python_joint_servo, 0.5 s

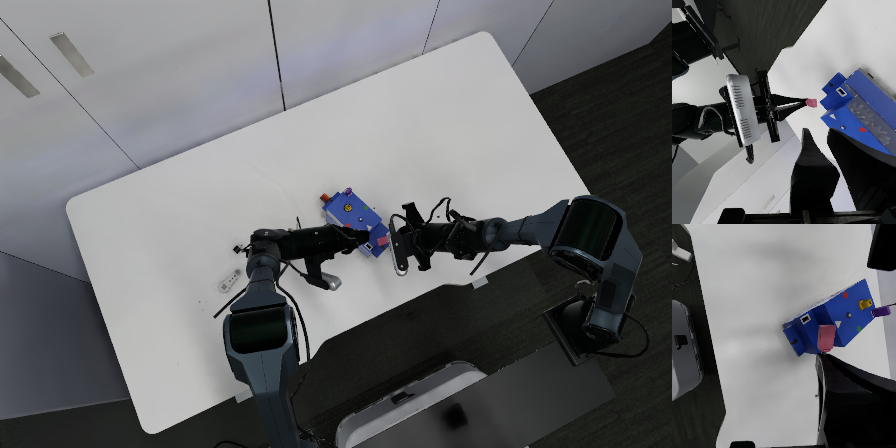R joints 35 116 -45 5 -8 -55, 314 -71 120, 40 30 -87, 92 -12 38, 4. L joints -17 130 -72 -76 59 -104, 339 13 181, -11 -85 -52, 52 39 -76, 25. Camera 132 192 1229, 23 -13 -96, -43 -90 2
right.servo_j([0.618, 2.025, -0.785, 0.081, -0.147, -0.962])
right.gripper.move(0.004)
left.servo_j([-0.292, 2.261, -1.265, -1.327, 1.035, -1.806])
left.gripper.move(0.025)

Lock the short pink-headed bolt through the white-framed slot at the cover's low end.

right.servo_j([0.628, 1.987, -0.760, 0.080, -0.264, -0.995])
right.gripper.move(0.000)
